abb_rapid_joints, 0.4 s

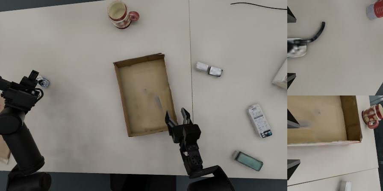R joints 30 -22 -9 -135 -37 50 -4, 352 -241 70, 73 23 -64, 15 -97 -18, 56. L joints -16 14 10 -93 63 43 76, 499 424 71, 34 51 -79, 84 -55 0, 84. Camera 447 -197 739, -3 13 -99, -2 -99 -13
T_ROB_R: MoveAbsJ [30.3,-21.6,-8.5,-134.6,-36.8,49.8,-4.0], vmax, fine, tool0;
T_ROB_R: g_MoveTo 56.3;
T_ROB_L: MoveAbsJ [-16.0,13.9,9.6,-92.8,63.4,43.1,75.7], vmax, fine, tool0;
T_ROB_L: g_MoveTo 84.1;

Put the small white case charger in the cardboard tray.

T_ROB_R: MoveAbsJ [27.6,-21.7,-11.3,-137.6,-40.2,55.4,-5.7], vmax, fine, tool0;
T_ROB_R: g_MoveTo 77.1;
T_ROB_L: g_MoveTo 84.8;
